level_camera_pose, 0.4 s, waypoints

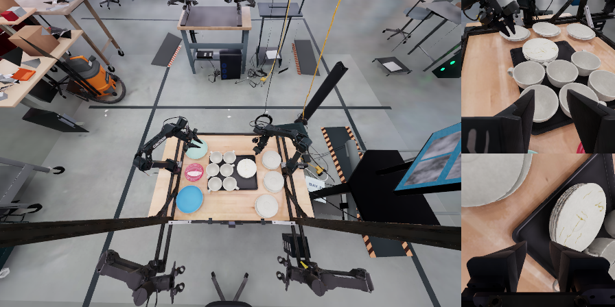R 216 963 434, -27 86 -43, -50 -51 -70, 30. L -218 814 432, 84 47 -28, -30 -2 -95, 32. Camera 1055, 0 91 41, 100 0 0
R554741358473586457450449430030 L446704358584547472470498405032

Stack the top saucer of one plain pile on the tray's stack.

R589745371475586456453449428030
